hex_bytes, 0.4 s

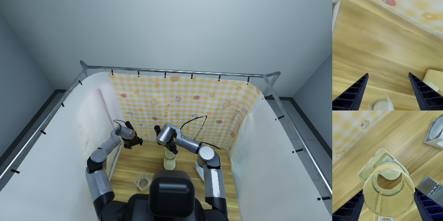R 39 1030 516, 17 97 19, 72 1 -70, 82. L -241 1121 590, 10 98 18, 94 -15 31, 80. Camera 1278, 0 75 66, 100 -1 0

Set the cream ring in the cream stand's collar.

7FD7EF8167FD7EF7D264B80080080080080080039E
